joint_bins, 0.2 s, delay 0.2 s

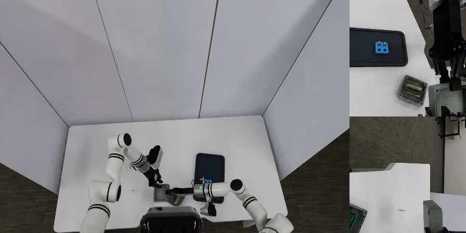R joints 16 104 -118 -66 108 55 -196, 267 10 185, 8 89 -45, -3 46 89, 20. L joints -69 -115 58 27 -32 -98 -267, 311 56 184, -31 -43 -85, -95 21 25, 21. Camera -9 -13 1401, 49 -1 -87, -3 -100 0

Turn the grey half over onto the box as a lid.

127 115 114 101 112 108 222 0 127 131 128 128 127 126 128 86
